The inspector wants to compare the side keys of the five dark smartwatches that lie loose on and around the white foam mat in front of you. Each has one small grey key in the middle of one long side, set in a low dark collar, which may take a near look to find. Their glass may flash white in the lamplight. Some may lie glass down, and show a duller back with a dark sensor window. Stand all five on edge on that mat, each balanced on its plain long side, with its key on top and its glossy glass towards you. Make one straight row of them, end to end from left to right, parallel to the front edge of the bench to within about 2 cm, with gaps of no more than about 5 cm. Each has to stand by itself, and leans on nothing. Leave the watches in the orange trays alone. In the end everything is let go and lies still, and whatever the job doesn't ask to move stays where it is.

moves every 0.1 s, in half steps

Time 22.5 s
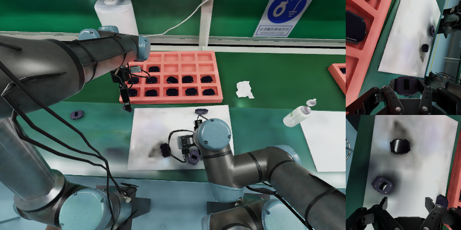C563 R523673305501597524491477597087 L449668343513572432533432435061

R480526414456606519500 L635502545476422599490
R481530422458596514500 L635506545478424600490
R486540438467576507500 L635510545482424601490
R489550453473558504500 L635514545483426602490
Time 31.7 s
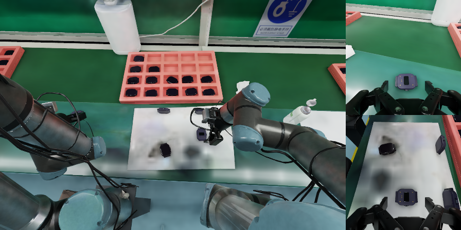C563 R531680317460592498498501600087 L379682343488577563598500519088

R504500505503502570500
R503506504502502556500
R498508504501502537500
R496510503499502522500
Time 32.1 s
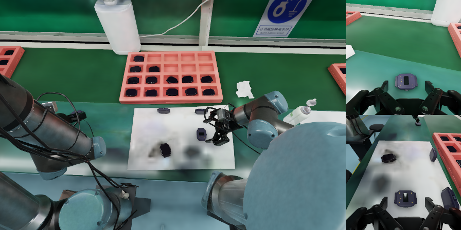C563 R531680318439579499499500600087 L379682343488577563598500519088

R496508500501502512500
R496506498
R498504499
hold
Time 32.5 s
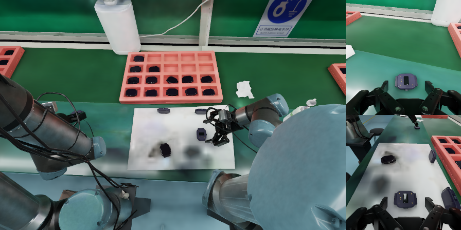C563 R531681318436577500499499600087 L379682343488577563598500519088

hold
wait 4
R496504500 L499506506500498500500
R492510498 L498510512500496500500
R489514499 L499514515500494500500
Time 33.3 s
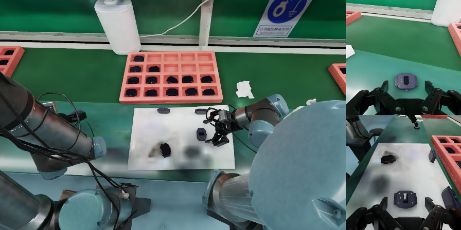C563 R530681318436577500500500600087 L379682343487577563598500520088

R488518498 L497518519500494500500
R485520499 L497520519
R487518500 L496518516
R487516500 L497516514
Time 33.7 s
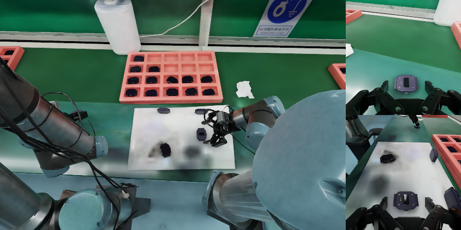C563 R529683318436577500500500600087 L378684345486577563598500522088

R489514499500498500495 L498514512500498500494
R491512500500498500495 L496512512500498500494
R494510499500498500481 L498510508500498500480
R494506499500498500481 L499508506500498500481
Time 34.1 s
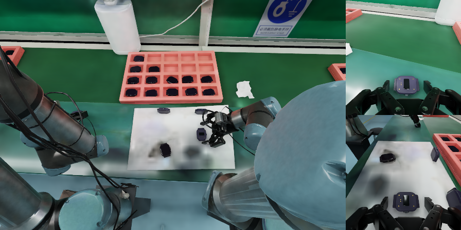C563 R528685318436577500499500600084 L378686346486577562597500522082

R496504500500500500465 L500504504500500500467
R497502501500500500468 L499502502500500500469
R498500499500500500474 L499500502500500500480
R498500499500500500482 L499500502500500500482
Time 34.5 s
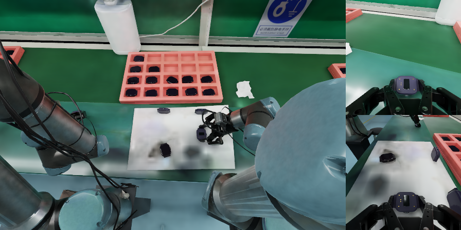C563 R528685318436577500499500600061 L378686346486577562597500523061

R498500499500500500489 L499500502500500500489
R500500500500500500489 L499500502500500500489
R500500500500500500489 L500500500500500500489
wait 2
R500490500
R500480500
R502462501
R503446504
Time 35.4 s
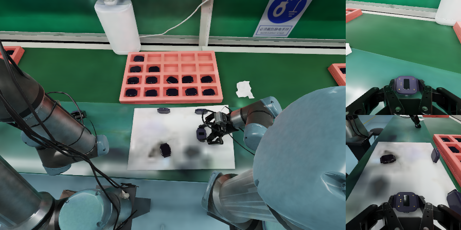C563 R527683318436576499499500600061 L378686347486577563597500523061

R505440507491504495490
R509438512483508493490
R517448523465518485490
R525458534452526479490
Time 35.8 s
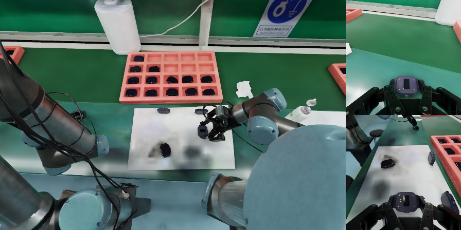C563 R528677319438578496502507600061 L378686346486577563597500523061

R534468546435538469490
R540474556423548461490
R546478561415554452490
R548480567411558445490
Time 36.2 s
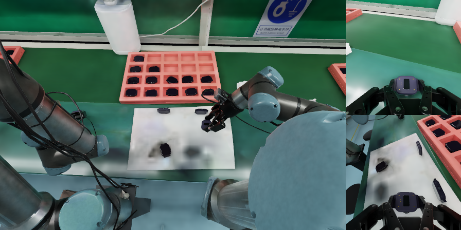C563 R533673325447583482523534591061 L378686346486577563597500523061

R550484568411562441490
R551486570414562436490
R551490570417562430490
R552492571419562427490
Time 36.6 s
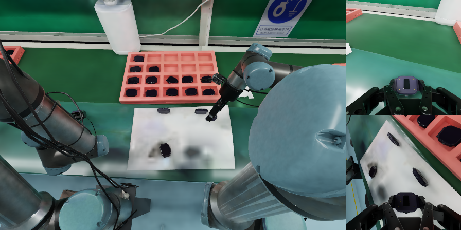C563 R539671333462585462555553564061 L378686346486577563597500523061

R553496570424562422490
R553498570427560417490
R553500570431558413490
R552502571433556409490
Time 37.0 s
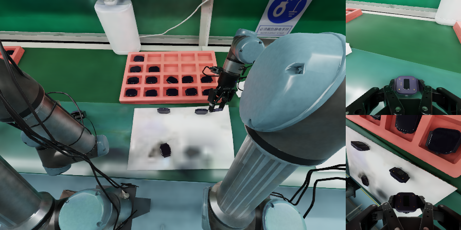C563 R545671342478580444584545530061 L378686346486577563597500523061

R548504567439552410490
R545506563445546413490
R539514546456538426490
R531522531465530438490
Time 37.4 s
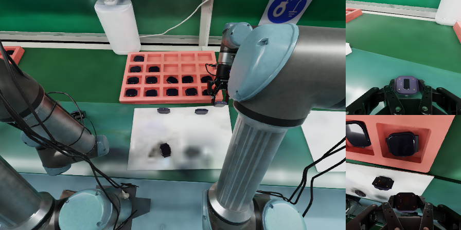C563 R551672349491570429599516504061 L378686346486577562597500523061

R521534507476520455490
R514542487484512471490
R508548473491506484490
R504550463496504491490
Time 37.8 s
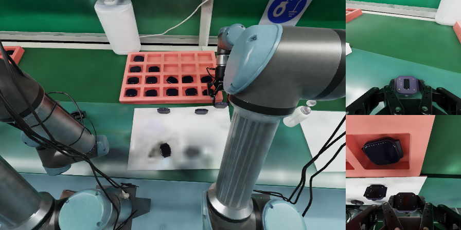C563 R553676348496565424600501496061 L378686346486577562597500523061

R501546464
R499538468
R501528478
R500520487
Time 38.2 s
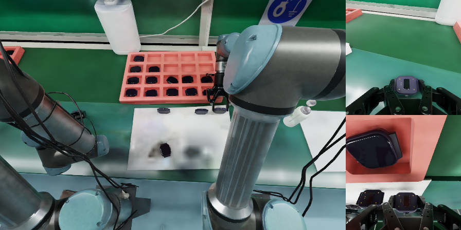C563 R553681345497564423600500496061 L378686346486577562597500523061

R501514494
R502510496
R503506499
R503504499
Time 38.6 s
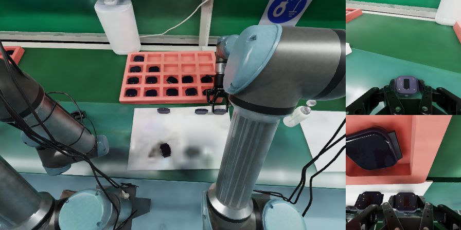C563 R553682344497565424600500496061 L378686346486577562597500523061

R503504499
hold
hold
hold
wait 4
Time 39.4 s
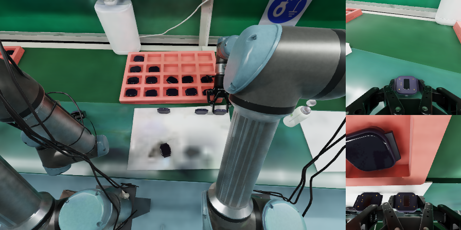C563 R553683344497564424600500496061 L378686346486577562597500523061

R500498500500500500514 L500490500
R500498500500500500512 L500480500
R500498500500500500512 L500462500
R500498500500500500512 L502446501
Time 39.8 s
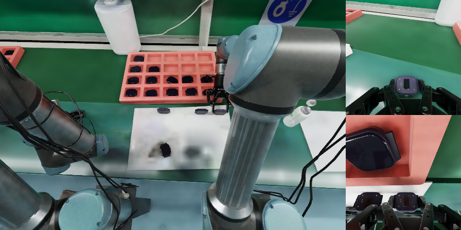C563 R553683344497564423600500496068 L378684347486577562597500523061

R500488509500500500511 L515438501493500501490
R499478518 L529434502486502501490
R501458532 L556440505470504500490
R500442546 L578448508459504501490
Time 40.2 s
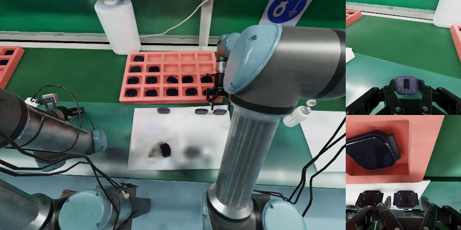C563 R553680346497564423600500496073 L381677347486580558598501522061

R492430541504494509515 L608452511444506499490
R482424533507490517515 L632454512432508500490
R461426504514480537515 L650458513423508499490
R444428481521474550515 L662458512416510500490
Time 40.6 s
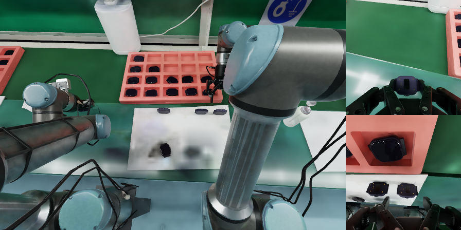C563 R551672349495566425600507499084 L395673349488593536598505519061

R425432453529462568508 L669462512411510497490
R410438431536454581500 L673466512408512498490
R399446418544446587500 L678472512407512495490
R392452410550442593500 L678478512405512494490
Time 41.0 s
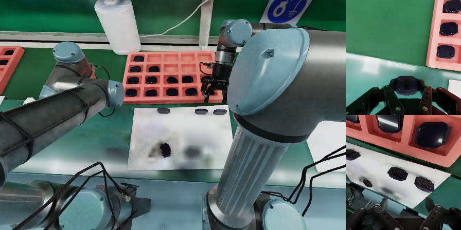C563 R541664342486572433591536519087 L415670351490600499599510511061

R387464407554438593500 L678486512406512493490
R386472404557436592500 L678494512407510491490
R386484404562434588500 L677502514408510489490
R386494404565432585500 L676508515409510487490
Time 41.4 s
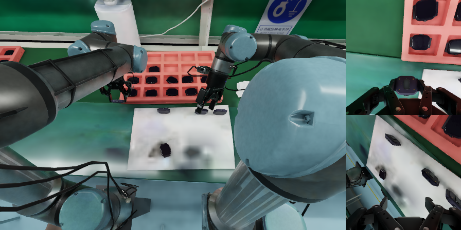C563 R528661331472579445563558551087 L436669353493592462600508502061

R386508404569432583500 L667514515414508487490
R386518404573432580500 L658518515418508488490
R386530404576430575500 L632526508431506488490
R386538404579430572500 L610532498444504490490
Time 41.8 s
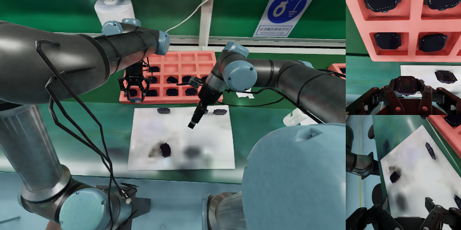C563 R514663319458581459525554581087 L455671355496575433600503497061

R386550404582432567500 L577540484461502493490
R388558403583432565500 L551546473473502495490
R397564413577440555500 L529550463485500499490
R405568419572446548500 L516552458491500500490
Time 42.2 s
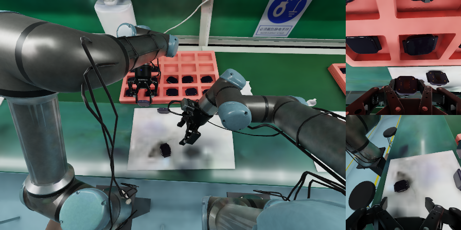C563 R501670309446580473489526596087 L462676352497565424600500496061

R418568433558458536500 L507546461
R429568446545468526500 L503540465
R446556462529480518500 L503530474
R458548473517488511500 L501522482
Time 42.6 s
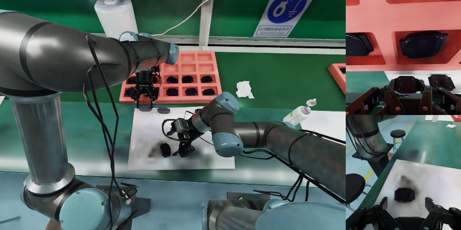C563 R492678302440577480473503596087 L463681349497564423600500496061

R473532483508492507500 L501516489
R482520491505496503500 L501512494
R491510495 L500508496
R495504497 L502506496
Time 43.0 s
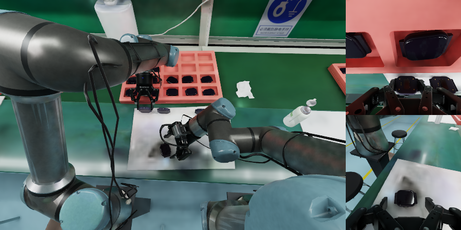C563 R490681300439577481471500596087 L463682348497564423600500496061

L502504496
L501504498
L501502498
hold
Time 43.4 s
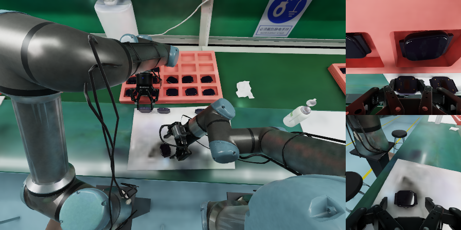C563 R490681300439577482471500596087 L463682348497564423600500496061

hold
hold
R496508500 L501502498500500500514
R492514498 L501502498500500500512
R492514498 L501502498500500500512
